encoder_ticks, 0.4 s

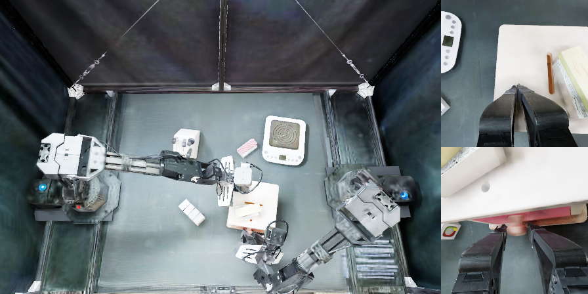R joints 40 29 5 -43 82 167, -139 -82 54, 71 20 -67, -15 -89 -43, 23. L joints 1 14 15 -14 15 17, -4 -74 123, -6 -72 -69, -100 9 0, 0. Camera -214 21 1057, 35 -1 -94, -1 -100 1
2504,2380,2106,1561,2985,3952,23,2062,2205,2222,1893,2222,2239,0

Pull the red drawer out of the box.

2544,2449,1982,1587,3051,3936,0,2063,2211,2220,1896,2234,2239,0
